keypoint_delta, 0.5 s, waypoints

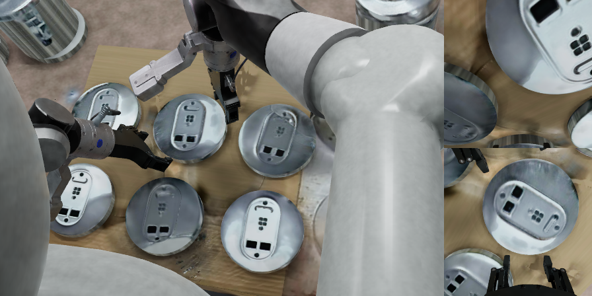R -145 828 470, -14 99 -6, -36 0 93, 49. L -275 831 395, 32 91 28, -66 0 75, 64. Camera 869, -16 89 42, 98 18 0

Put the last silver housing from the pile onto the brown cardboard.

R587428445462497486499496535 L419422470525506488485507451
